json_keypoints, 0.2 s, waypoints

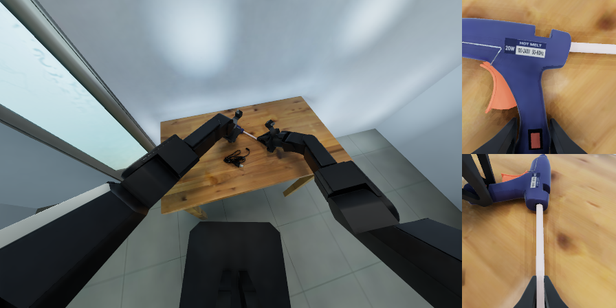R 638 -112 24, 49 68 -55, 81 -58 0, 6. L 650 24 20, 30 -21 -93, -57 -82 0, 27. Base. Camera 218 25 585, 51 1 -86, 1 -100 0
{"right": {"points": [579.1, -193.6, 89.8, 627.1, -104.4, 24.2, 648.0, -119.3, 24.2]}, "left": {"points": [613.7, 49.4, 131.7, 636.8, 4.6, 20.2, 663.7, 43.4, 20.2]}, "base": [0.0, 0.0, 0.000]}

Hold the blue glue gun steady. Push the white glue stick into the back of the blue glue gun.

{"right": {"points": [585.4, -184.8, 88.2, 636.0, -96.8, 23.4, 652.3, -108.4, 23.5]}, "left": {"points": [613.8, 48.6, 131.1, 644.4, 14.8, 19.7, 655.9, 31.2, 19.7]}, "base": [-0.1, 0.4, 0.000]}
